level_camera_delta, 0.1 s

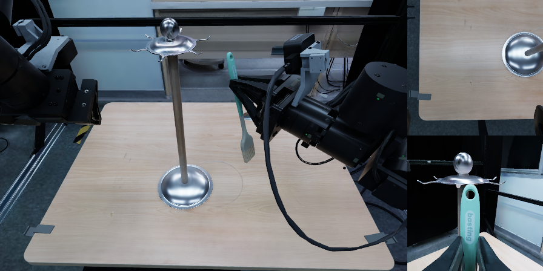R 54 207 348, -76 -13 63, 64 0 77, 13. L -228 248 322, 1 88 48, 100 0 -3, 98. Camera 557, -1 67 74, 100 2 0

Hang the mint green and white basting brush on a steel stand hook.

R489499502499500500493 L500500500
